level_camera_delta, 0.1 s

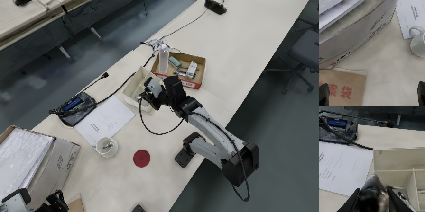R -58 608 353, -80 46 40, 45 2 89, 27. L -342 536 -75, -36 81 46, 78 0 62, 92. Camera 830, 1 90 44, 100 -1 0

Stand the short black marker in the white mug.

R469489480498494492473 L500500500500500500501
